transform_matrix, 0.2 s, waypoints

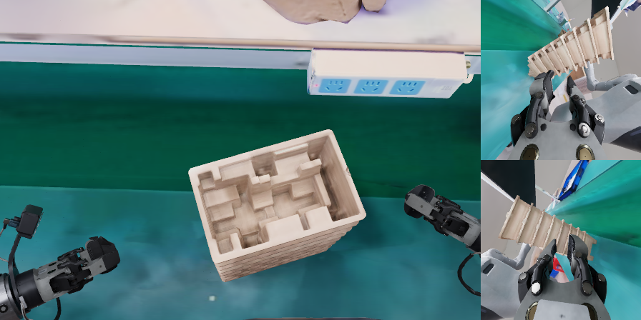R 401 -262 279, 53 85 -9, 41 -35 -84, 22. L 289 238 286, 46 -87 -17, -37 -36 86, 22. Camera 190 25 1034, 34 1 -94, 3 -100 0
right matrix: 0.746 0.409 0.526 0.401 -0.405 -0.349 0.845 -0.262 0.529 -0.843 -0.095 0.279; gripper: 0.022
left matrix: 0.811 -0.367 0.456 0.289 0.330 -0.358 -0.874 0.238 0.484 0.859 -0.169 0.286; gripper: 0.022

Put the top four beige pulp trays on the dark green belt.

right matrix: 0.782 0.345 0.519 0.391 -0.435 -0.293 0.851 -0.252 0.446 -0.892 -0.079 0.274; gripper: 0.021
left matrix: 0.818 -0.356 0.453 0.279 0.338 -0.339 -0.878 0.218 0.466 0.871 -0.157 0.286; gripper: 0.021
